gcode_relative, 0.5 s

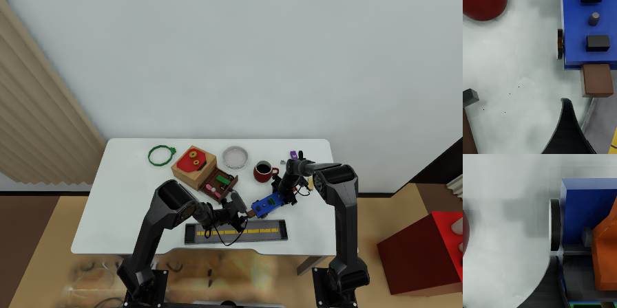R 345 -181 64, -9 15 -98, -88 -48 0, 60. L 267 -17 88, 37 -60 -71, -87 -49 -3, 42. Camera -110 18 1065, 57 1 -82, 0 -100 -1

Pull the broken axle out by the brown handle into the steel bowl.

T1 G91 G1 X-0.1 Y0.1 Z0.0 A0.0 B0.0 C0.0 S19.0
T2 G91 G1 X0.7 Y0.6 Z-0.4 A-0.1 B0.1 C0.0 S42.2
